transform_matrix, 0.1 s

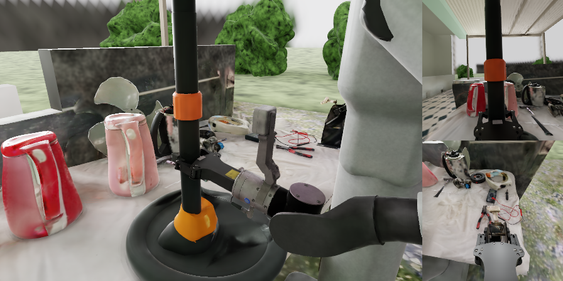R 184 -523 200, 81 3 -58, 4 -100 1, 53. L 333 265 240, 98 -1 17, -1 -100 0, 43. Camera -23 659 473, 55 -76 -35, -81 -59 -1
right matrix: 0.583 0.044 0.811 0.184 0.034 -0.999 0.030 -0.523 0.812 0.010 -0.584 0.200; gripper: 0.053
left matrix: -0.173 -0.005 0.985 0.333 -0.003 -1.000 -0.006 0.265 0.985 -0.004 0.173 0.240; gripper: 0.043

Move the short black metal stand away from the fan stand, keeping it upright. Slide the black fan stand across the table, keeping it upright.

right matrix: 0.578 -0.042 0.815 0.166 -0.022 -0.999 -0.036 -0.547 0.816 0.003 -0.578 0.193; gripper: 0.014
left matrix: -0.178 0.030 0.984 0.328 -0.003 -1.000 0.030 0.255 0.984 0.002 0.178 0.240; gripper: 0.000
